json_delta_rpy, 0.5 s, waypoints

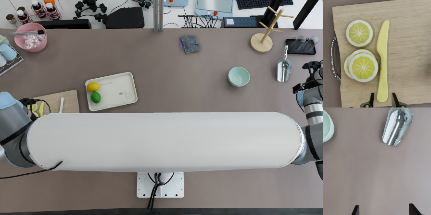R 413 -793 209, 2 5 -100, 18 -98 -4, 88. L 279 720 59, 1 0 -100, 10 -99 0, 35. Camera -187 21 1591, 35 -2 -94, -2 -100 1

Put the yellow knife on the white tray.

{"left": {"position": {"x": 0.2, "y": 0.0, "z": -28.1}, "rotation": {"roll": 0.1, "pitch": 0.1, "yaw": 0.0}, "grip": 0.40}}
